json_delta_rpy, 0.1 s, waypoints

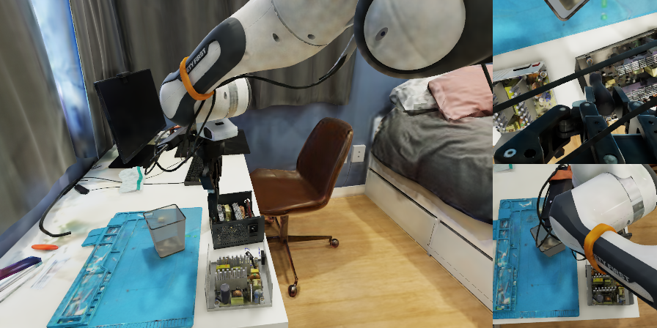R 629 264 169, -2 1 -100, 83 -56 -2, 20. Camera -1 456 535, 83 -38 -40, -43 -90 -2

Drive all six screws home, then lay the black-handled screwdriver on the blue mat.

{"arm": {"position": {"x": -5.1, "y": -5.6, "z": 64.3}, "rotation": {"roll": 0.0, "pitch": 0.6, "yaw": 0.5}, "grip": 0.00}}
